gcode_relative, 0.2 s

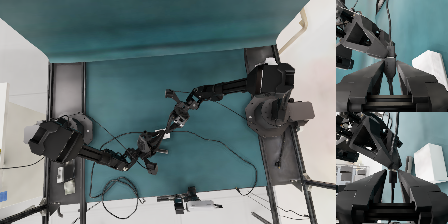R -32 13 101, -62 71 -33, 46 -1 -89, 16. L -50 41 96, 55 -80 -25, -43 -1 -90, 16. Camera -154 16 1007, 22 -1 -98, -9 -100 -1

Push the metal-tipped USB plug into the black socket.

T1 G91 G1 X8.1 Y-1.8 Z3.9 A-0.3 B0.0 C0.2 S21.6
T2 G91 G1 X0.2 Y0.1 Z0.3 A0.0 B0.0 C0.0 S0.0
